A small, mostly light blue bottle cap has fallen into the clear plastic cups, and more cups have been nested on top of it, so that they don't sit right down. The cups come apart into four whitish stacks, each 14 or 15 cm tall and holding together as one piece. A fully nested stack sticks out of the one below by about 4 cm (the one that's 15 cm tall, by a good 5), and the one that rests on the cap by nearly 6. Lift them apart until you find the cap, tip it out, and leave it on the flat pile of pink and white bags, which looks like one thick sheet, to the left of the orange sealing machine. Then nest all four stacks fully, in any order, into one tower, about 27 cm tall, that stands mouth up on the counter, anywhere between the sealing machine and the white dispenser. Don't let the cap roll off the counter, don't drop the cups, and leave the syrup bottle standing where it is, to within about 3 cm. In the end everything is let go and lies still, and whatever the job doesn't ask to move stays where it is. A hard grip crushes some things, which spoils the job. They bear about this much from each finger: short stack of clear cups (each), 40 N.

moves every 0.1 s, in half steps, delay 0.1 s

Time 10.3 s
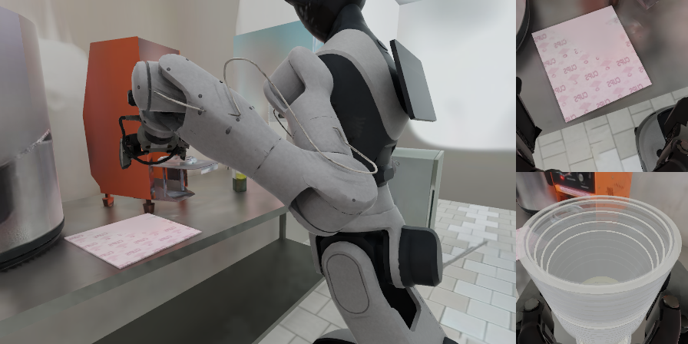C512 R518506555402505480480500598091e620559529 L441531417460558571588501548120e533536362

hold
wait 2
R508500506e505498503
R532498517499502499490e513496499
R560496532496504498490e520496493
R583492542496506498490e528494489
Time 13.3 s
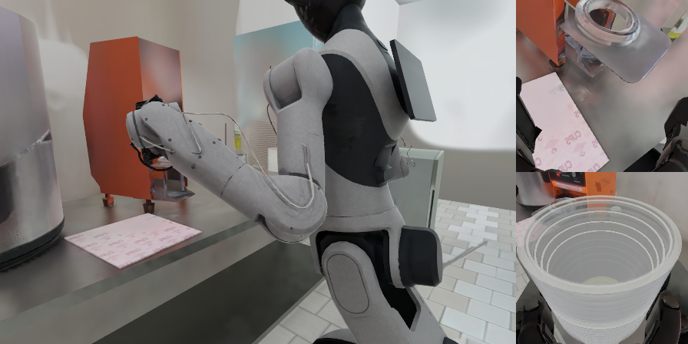C512 R550500565401505486486500599091e630556525 L440530458481530594594477526120e517548376

L530470639523522493500e446520551
L541464643522524494500e444516555
L554462642520526496500e443512556
L564460641519528497500e441506557
L574462638514528498500e441500560
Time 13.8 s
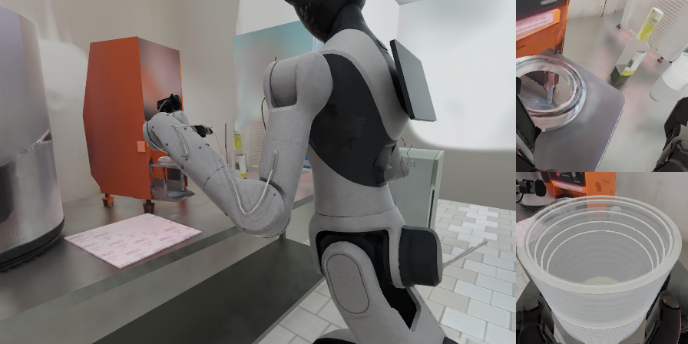C512 R550500565401505486486500599091e630556525 L450522494503511599595468501120e504552389

L584464631510528499500e441496560
L595466625508526503500e443490559
L601472616505526506500e444486558
L607480606504526507500e446480556
L606488596501524510500e447476555
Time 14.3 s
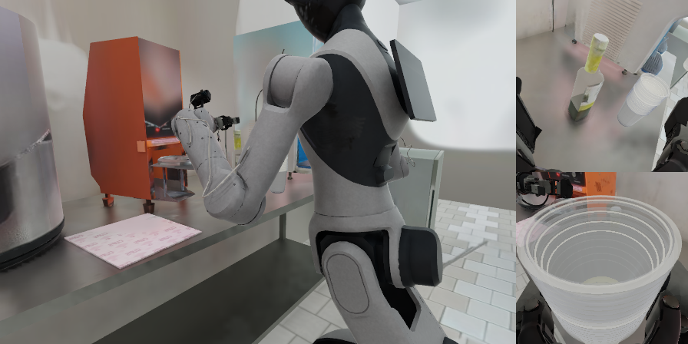C512 R550500565401505486486500599091e630556525 L472514526525504597593470477120e489550404

L610498584499522511500e450472552
L606504574499520514500e455470548
L603516561496520517500e458468546
L595522552496518517500e461466543
L587528543496516517500e464466538
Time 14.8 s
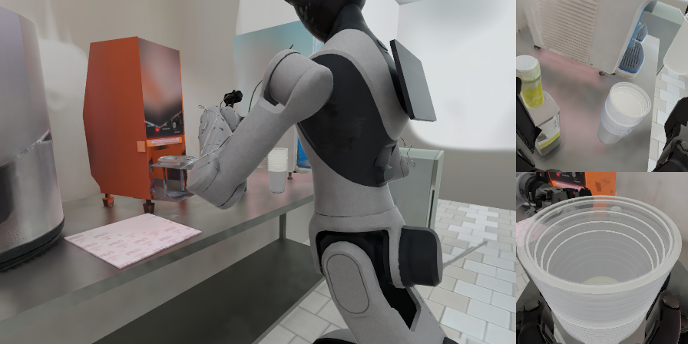C512 R550500565401505486486500599091e630556525 L499515546541508591590480461120e478543416

L577536533495514518500e467466535
L566538527496512520500e471466531
L557538522498510518500e473468527
L546538515496508517500e477470523
L538538509496506514500e482474519
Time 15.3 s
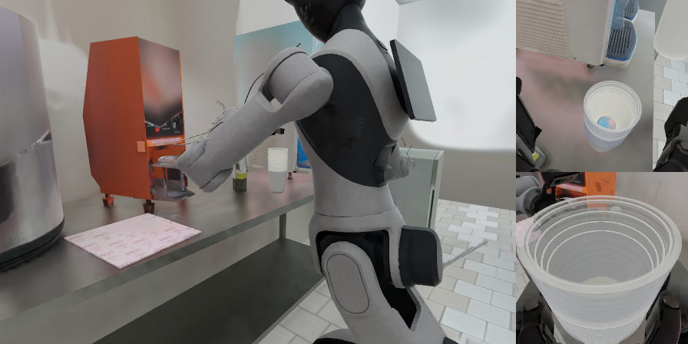C512 R550500565401505486486500599091e630556525 L516524553549518586587493452120e470534424

L529532509498506513500e485478516
L521528505498504510500e488480513
L512520505498502507500e491486508
L507512502500502506500e494492505
L501504501e497496503
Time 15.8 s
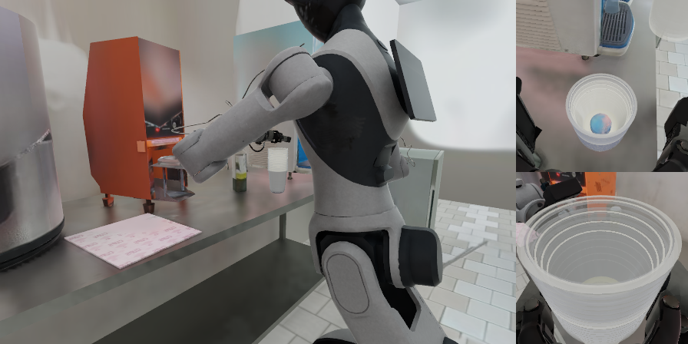C512 R550500565401505486486500599091e630556525 L522530555550524583586499449120e467530427

hold
hold
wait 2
L500510506
L504522510
L511528512
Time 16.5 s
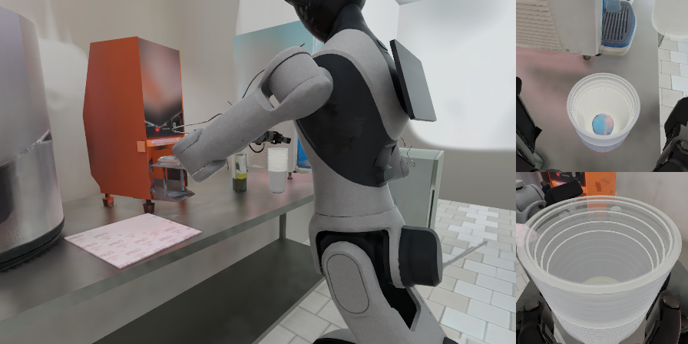C512 R550500565401505486486500599091e630556525 L522532555550524584586501449120e467530428

L512528511
L512526511
L512526511
L512528511
L511528512
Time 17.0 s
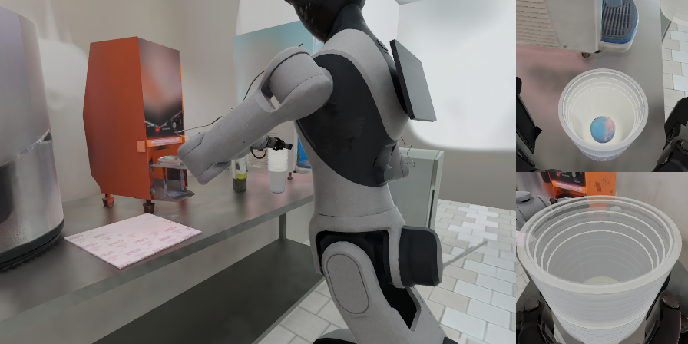C512 R550500565401505486486500599091e630556525 L524538559550524584586501449120e469532430

L511528512499500499492
L512526511499500499492
L510516505499502499484
L505506503500502500484
L501500501500500500484
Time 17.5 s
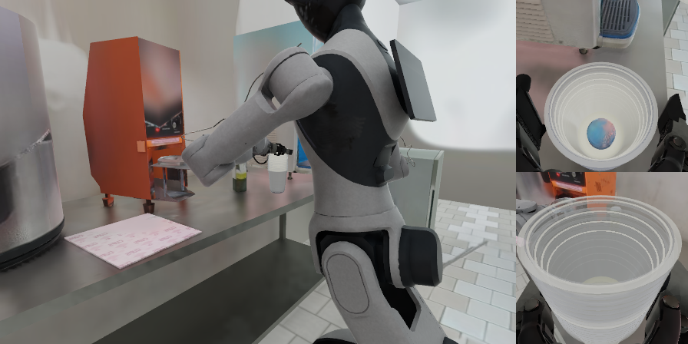C512 R550500565401505486486500599091e630556525 L526544561550524583586500449105e471533432

L503500500500500500484
L503500500500500500484
L504500499500500500487
L504500499500500500492
L504500499500502500492
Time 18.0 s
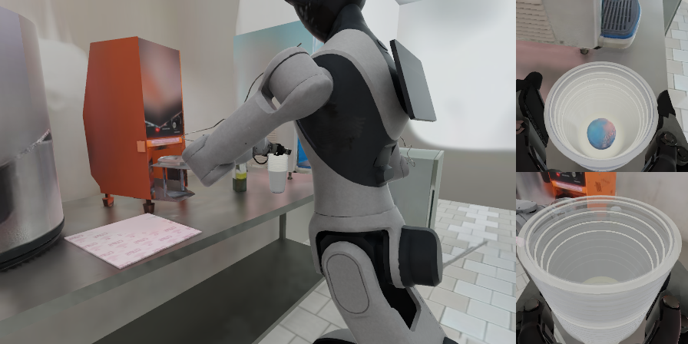C512 R550500565401505486486500599091e630556525 L526544561549524583586500449094e471533432

L503488500499502499492
L501476499
L503466500
L501466501
L500468500
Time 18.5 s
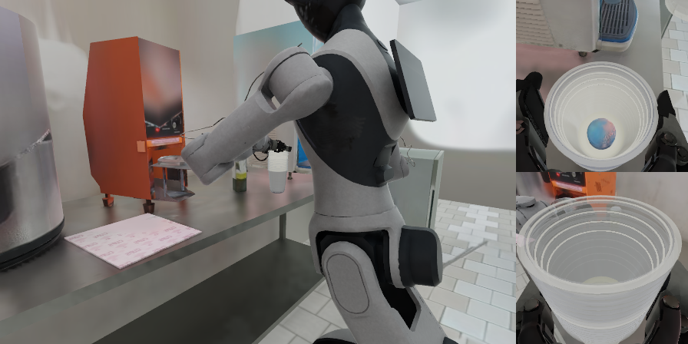C512 R550500565401505486486500599091e630556525 L526540561550525583586500448094e470532433

L501466499
L503466500
L500468500501498501490
L500468500
L503466500
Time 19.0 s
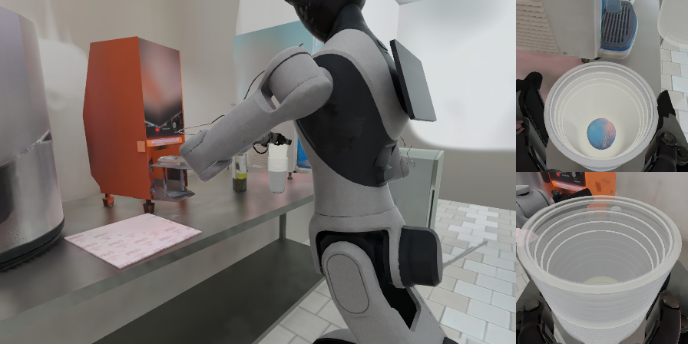C512 R550500565401505486486500599091e630556525 L526533561549525583586500449094e469530434

L501466501
L503466500
L504466499
L503466500501498499490
L503466500
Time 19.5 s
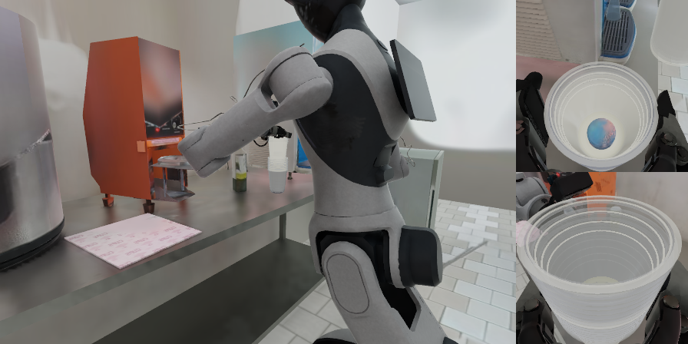C512 R550500565401505486486500599091e630556525 L526525561549525584586500450094e468528435

L504466499
L503466500
L503466500
L504466499
L504466499
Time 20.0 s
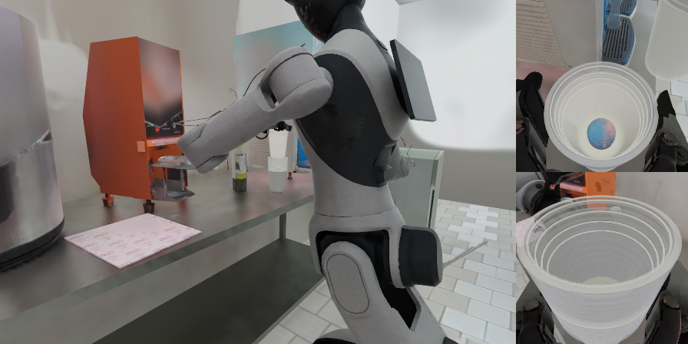C512 R550500565401505486486500599091e630556525 L526518561548525584587500450094e467526437

L504478499
L503490500
L503498500
L503498500
L503498500
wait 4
L489498497499496501490e498500494
L458494483497492503490e490500477
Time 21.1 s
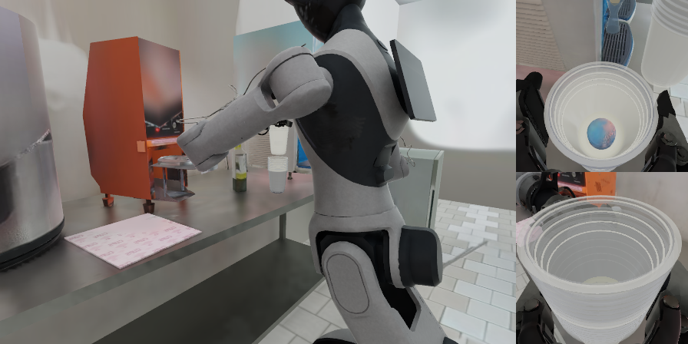C512 R550500565401505486486500599091e630556525 L526515561548525584587500450094e466524436

L418488465496486504490e482498449
L381486448494480508490e476494425
L360482427492476512490e474488405
L350480403491474516490e477482390
L348478383489472523490e482472377
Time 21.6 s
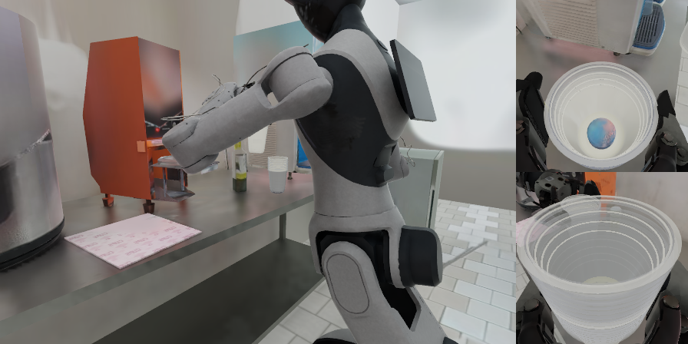C512 R550500565401505486486500599091e630556525 L500512548532533589593504464094e462522421

L355478367484470530490e491462372
L374476355482470534490e501452371
L395476352479472537490e510444376
L415482356475472541490e518438388
L434482366474474540490e523436402
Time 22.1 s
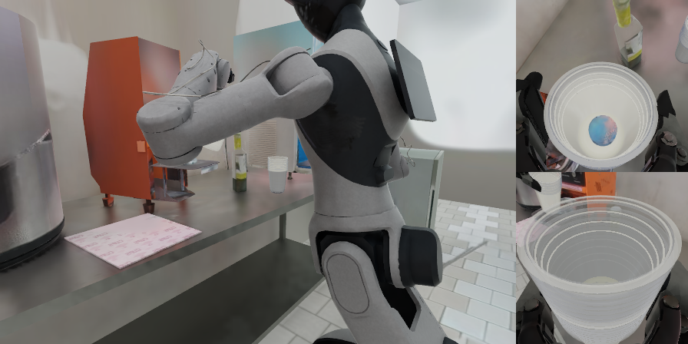C512 R550500565401505486486500599091e630556525 L467507512497553585595528486094e461511390

L455486383474480537490e526438418
L467488403475484533490e526446436
L480492429482486524490e523458453
L490496458489492515490e516474473
L498500483495498507490e508490488
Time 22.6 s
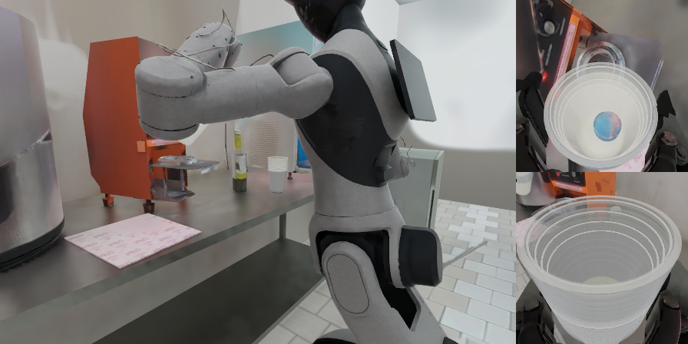C512 R550500565401505486486500599091e630556525 L457503488468563570586551493094e467498373

L500502494
hold
hold
hold
hold
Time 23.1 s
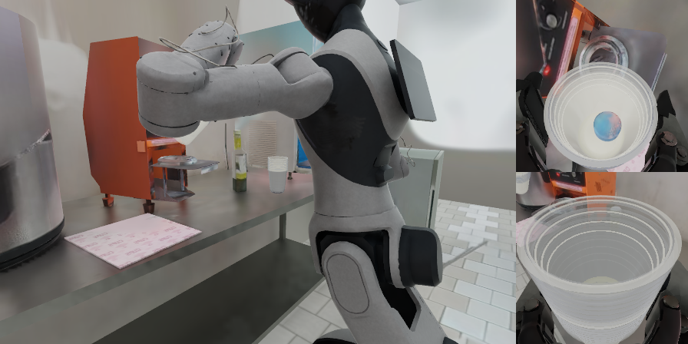C512 R550500565401505486486500599091e630556525 L457503486467564569585553493094e468497371

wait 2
L487508501499498499490e501500499
L451530496499492499490e508496488
L403564484494482500490e520488474
L366608461484476500490e526474466
L350648430476478503490e529462463
L351678392466482506490e529452466
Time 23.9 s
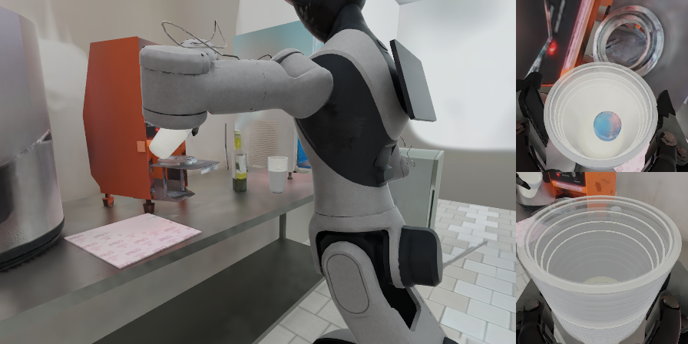C512 R550500565401505486486500599091e630556525 L435518482457566562584555499093e471493366

L368698355454488506490e524444476
L396694325447496507490e516444488
L426672317447504504490e510440496
L457648322449510500490e501442507
L478612349456510496490e498458510
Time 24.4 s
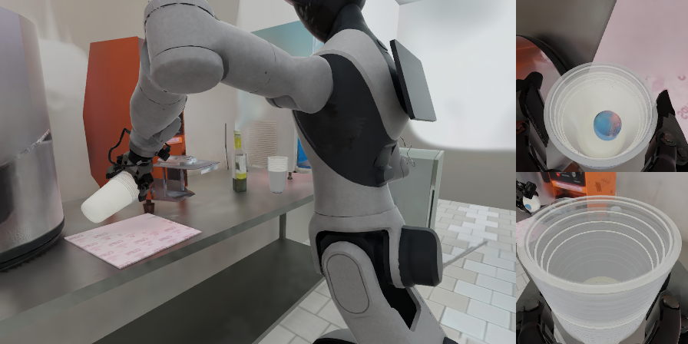C512 R550500565401505486486500599091e630556525 L408562445451581532579557478093e476480362

L491562406473506497490e498478507
L497524460489502499490e498492504
L498506489
L497500497
hold
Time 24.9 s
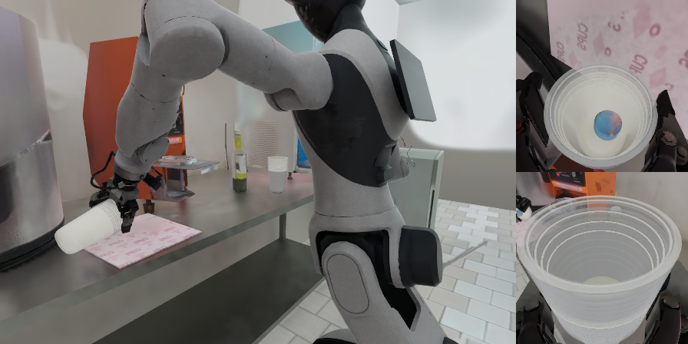C512 R550500565401505486486500599091e630556525 L406574429453586520579551466093e476476363

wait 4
L497506497491500505490
L496510498482500510490
L504514507482500510490
L504510510491500505490
L504508510491500505490
L498506504487500509490
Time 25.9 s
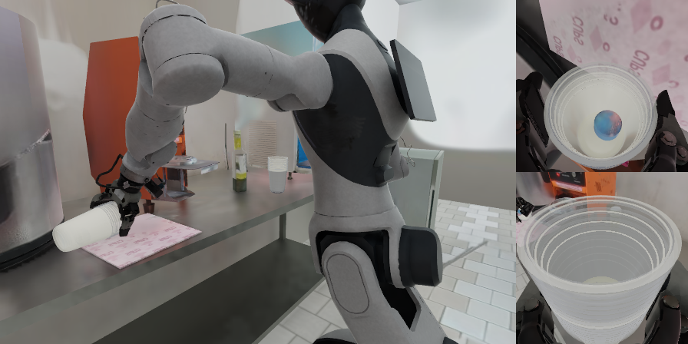C512 R550500565401505486486500599091e630556525 L405576427446584508575552459093e476486362

L502508511491502508490
L502506509491500508490
L502506506491500505490
L504506510487500506490
L501502510479500513490
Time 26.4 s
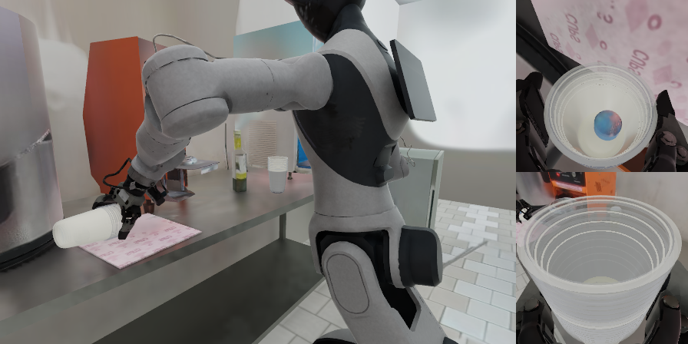C512 R550500565401505486486500599091e630556525 L405577427440580498571552453093e476499363

L506504516484502512490
L507504517487502509490
L505500512487500509490
L505502512487500509490
L505500512485502508490
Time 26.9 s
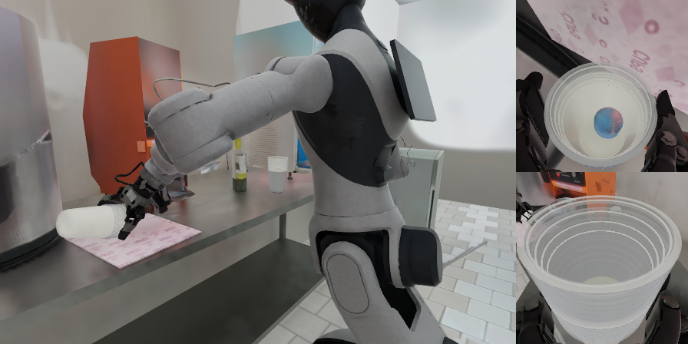C512 R550500565401505486486500599091e630556525 L405577428432572485566550444093e476512367

L505502512485502508490e490520522
L502500509485500510490e489516523
L502500506491500505490
L504502507
hold
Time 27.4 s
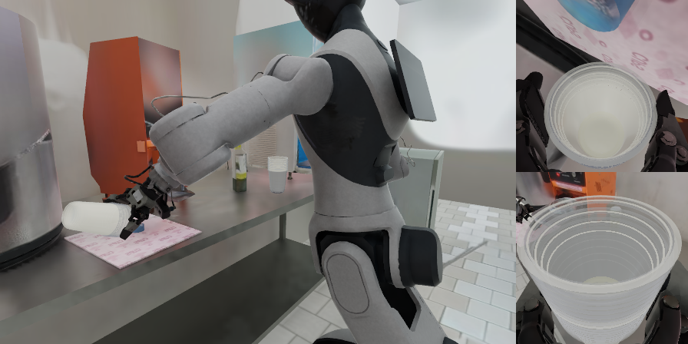C512 R550500565401505486486500599091e630556525 L406577430428565477563548438093e475517371

hold
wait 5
L497500497e500496497
L496498490503500495490e499482490
L493492480508498488490e500464479
L489480472512498484490e499446472
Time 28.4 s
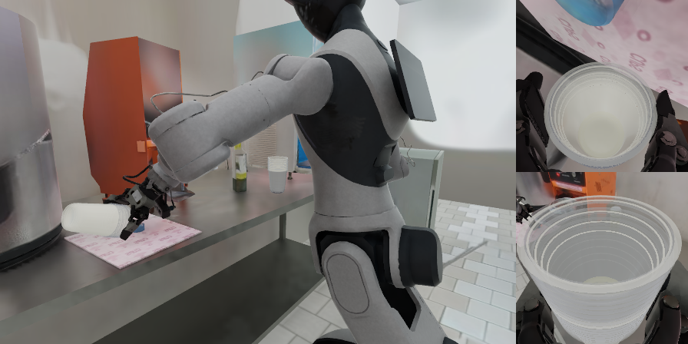C512 R550500565401505486486500599091e630556525 L406578429431569479565546439093e475514370

L492470475517498483490e501428467
L494454481520500480490e501414467
L499438499524502479490e502400472
L506418522527506479490e502388482
L518402548531510478490e506378492
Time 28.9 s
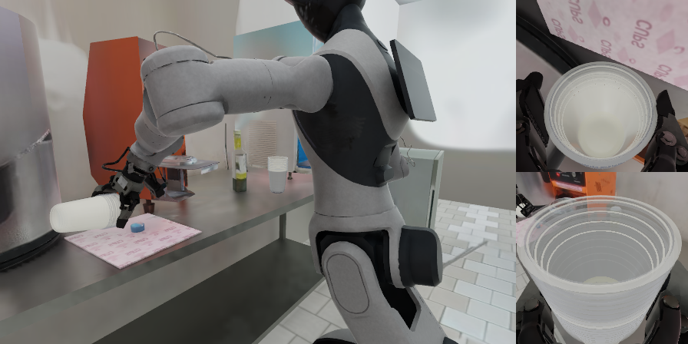C512 R550500565401505486486500599091e630556525 L406568427447585494574543448093e475494363

L533386573531514478490e508374503
L555382601533520476490e509372519
L579384622531526475490e511374533
L598386635528528475490e513380548
L621396642527530473490e515388559
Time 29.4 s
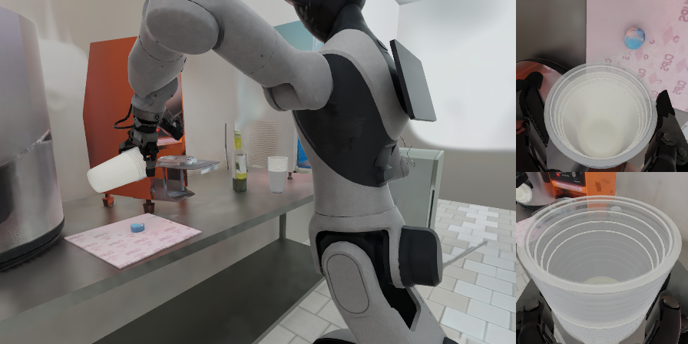C512 R550500565401505486486500599091e630556525 L422539452472591529576540449093e477463367

L638410640524532473490e516400566
L647424629520532471490e516414569
L648438615516530470490e514428570
L637454595511526474490e515442565
L618468572507520478490e512456556
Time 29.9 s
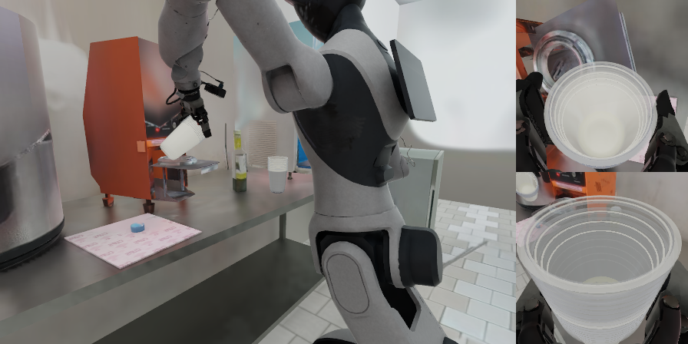C512 R550500565401505486486500599091e630556525 L458518486508586551571531437093e481440383

L592478549505516482490e510470542
L554490527502510490490e506484524
L522500510e501494510
L507502502
hold
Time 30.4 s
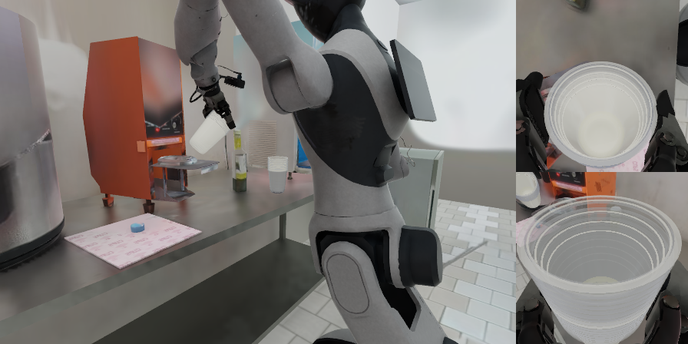C512 R550500565401505486486500599091e630556525 L474513495521582553568526432093e483434392

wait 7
L509498516504498496490e498498510
L533494564514496485490e493488546
L565492621521496473490e486480595
L595496667528496462490e481486638
L626504690534494454490e477504667
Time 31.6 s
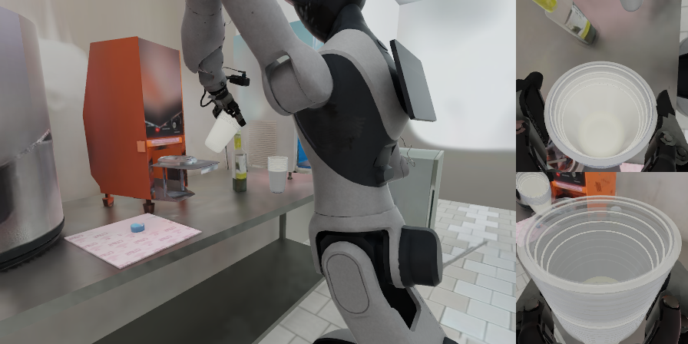C512 R550500565401505486486500599091e630556525 L484511514531570564574524438093e481433405

L649516689533494450490e482530679
L660524668531494448490e490552675
L652526635526492451490e498566654
L628526593518494460490e504564616
L582516550510496475490e506544570
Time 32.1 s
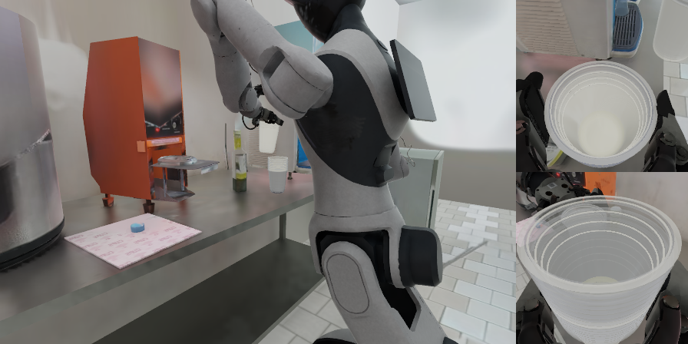C512 R550500565401505486486500599091e630556525 L519513557547530583586505450093e479440444

L533506519502498490490e503518527
L502498506
L496496504
L497498503
L496498501
L496498501
L497498503
L497498503
L496498501
L496498501
L497498503
L497498503
L496498501
hold
L494508500
L492520499503500503490
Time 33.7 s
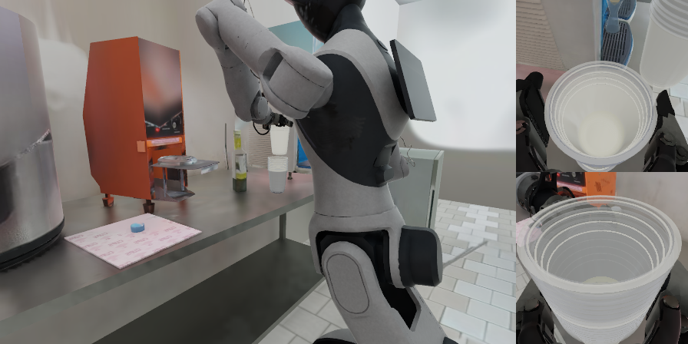C512 R550500565401505486486500599091e630556525 L527515561548525584587500451093e479446452

L493528498501502504490
L497528500
L497526503500504500490
L497526503
L494526502
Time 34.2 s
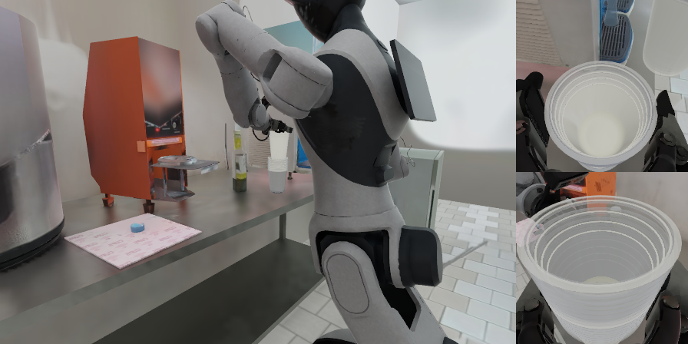C512 R550500565401505486486500599091e630556525 L526521561550525583586501448093e479449454

L497528500500502500490
L497528500500504500490
L497528503
L497526503501502501490
L499528501
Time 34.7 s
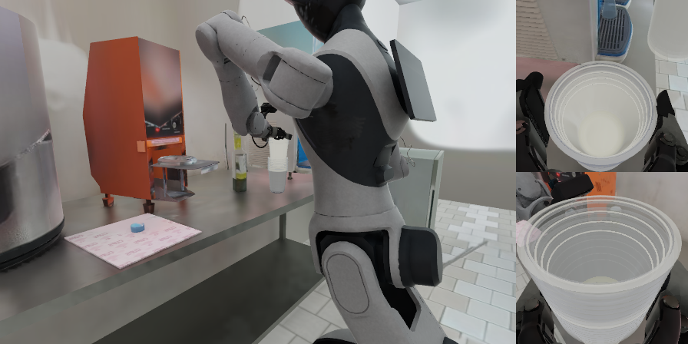C512 R550500565401505486486500599091e630556525 L526528561552525582584501446093e478454458

L496528501500502500490
L497528500500504500490
L496526501
L499526501
L499516501
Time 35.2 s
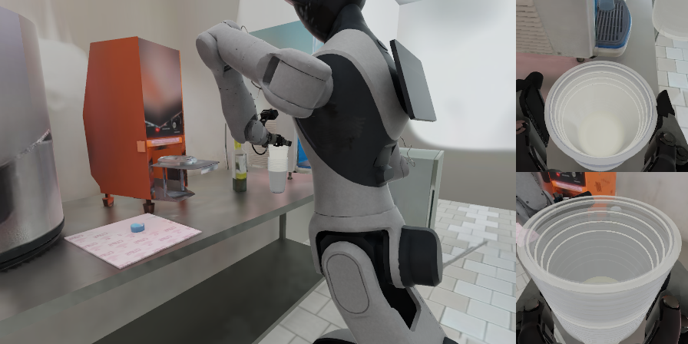C512 R550500565401505486486500599091e630556525 L526535561554525581583501445093e477459461

L499514501
L496516501
L496518501
L497516503
L497514503
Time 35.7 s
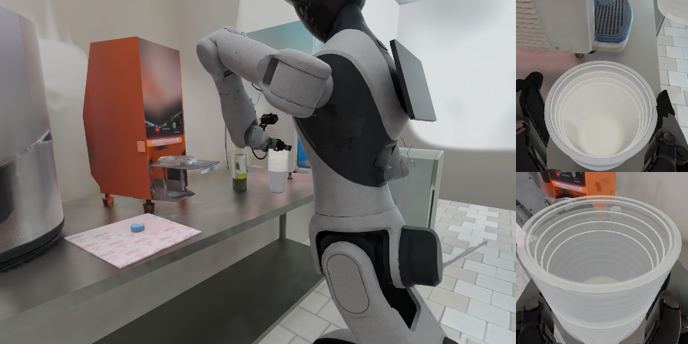C512 R550500565401505486486500599091e630556525 L527540561554525581583501445093e477462462

L497514500
L497512500
L499508501501500501529
L497502503501500501529
L496500501500500500521
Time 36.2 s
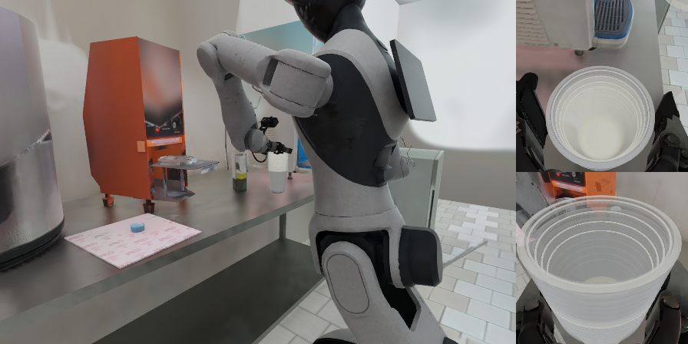C512 R550500565401505486486500599091e630556525 L527542561553525581583501445108e477464463

hold
hold
L496500501
L496500501
L497488500
L499478501
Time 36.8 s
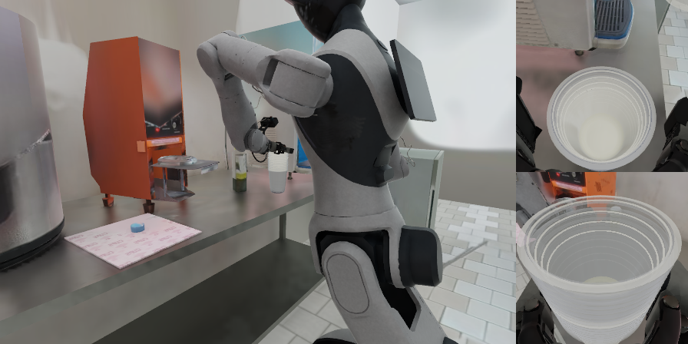C512 R550500565401505486486500599091e630556525 L526542561554525581583501444120e477463463

L501470501
L500470500
L500482500
L500492500
hold
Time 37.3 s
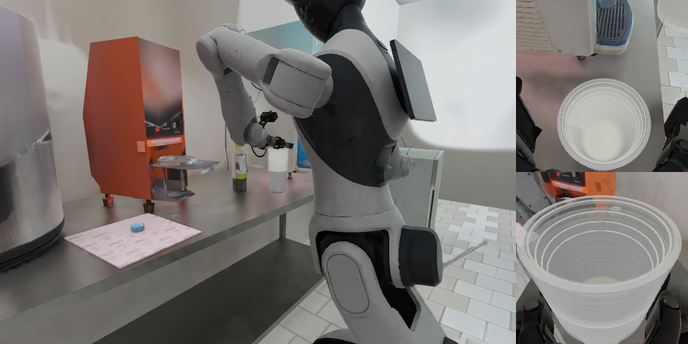C512 R550500565401505486486500599091e630556525 L526537561553525581583501445120e476459460

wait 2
L474498467500502503500e489486478
L417494394500506506500e467458430
L385486337499506501500e457440391
L411484357497500497500e469452402
L464490433e487478452
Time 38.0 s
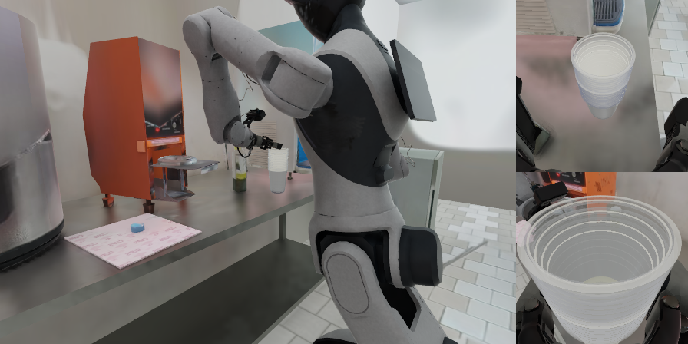C512 R550500565401505486486500599091e630556525 L511535539557526578581502441120e471453448

L494496484
hold
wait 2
R492502499e497500503
R468508497497498500490e488504508
R438512491496494501490e472508514
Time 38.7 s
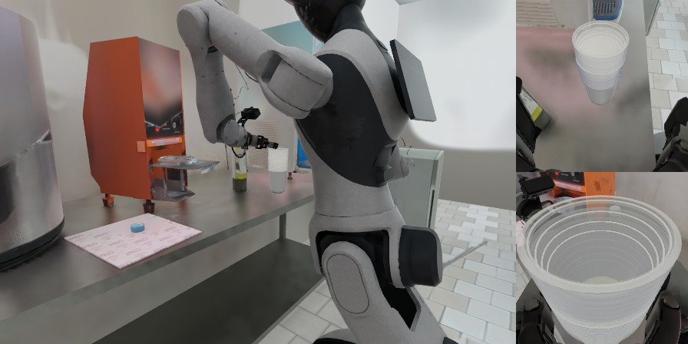C512 R549501565401505487487500599091e629556525 L509534533556526578581501441120e470450443

R416514481496490501490e461510519
R403512469499488501490e455510521
R401510457501486501490e453510520
R409506452501486501490e455508519
R427500457501488501490e462506515
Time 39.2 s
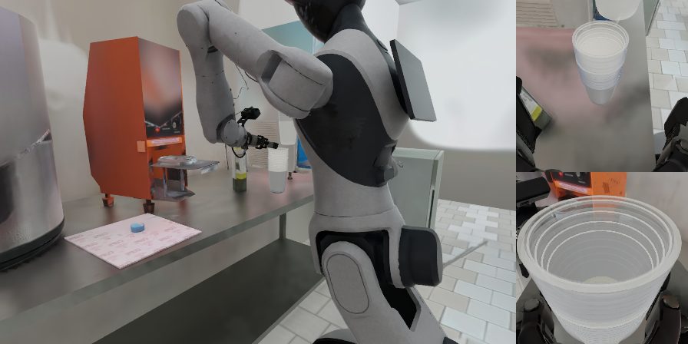C512 R527505560402506480480502598091e621559529 L509534533557526578581501441120e470450443

R455498470503492503490e477502510
R481496485e490502504
R496498496
hold
hold
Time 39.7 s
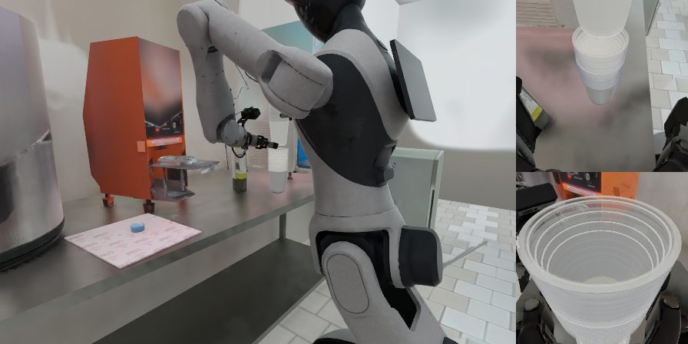C512 R519505555403505475475500597091e617559530 L509534533557526578581501441120e470450443

hold
R497510500
R497520500
R499528501499502499490e529496488
R500528500e532496488
R500534497
R499532499
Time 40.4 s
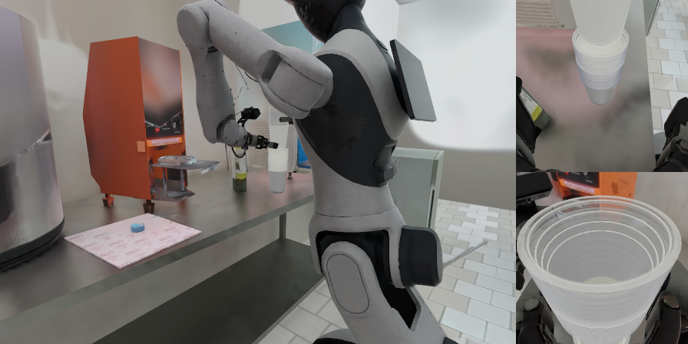C512 R519510555403505476476500597091e620559527 L509534533557526578581501441120e470450443

R500530500
R500528500
R500528500
R499530499
R499530499497502500490e517498480
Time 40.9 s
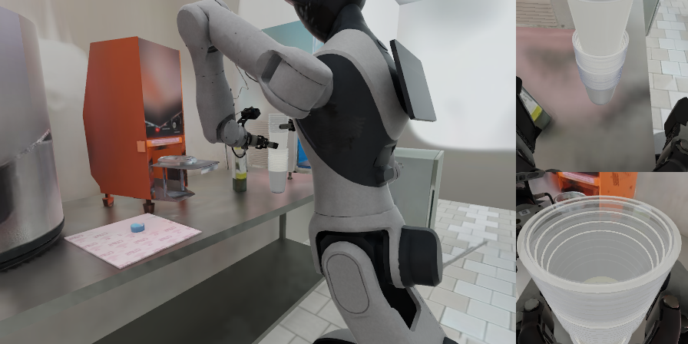C512 R519517555403505476476499597091e621560522 L509534533557526578581501441120e470450443

R500528500e518498481
R500532497
R501530499
R500528497
R500528500
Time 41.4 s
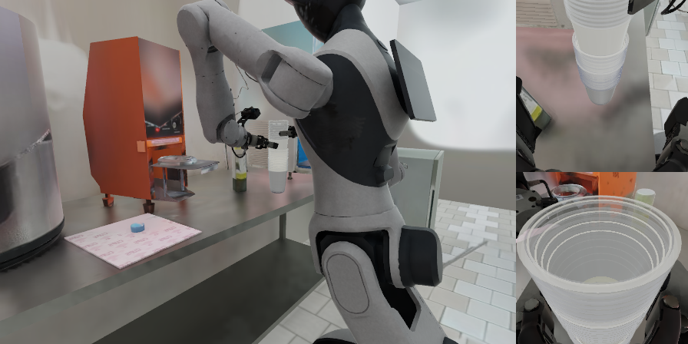C512 R519524555403505477477500597091e623560517 L509534533557526578581501441120e470450443

R499528499e519494491
R500528500e524492494
R502534496
R500532497
R499518499499500499530
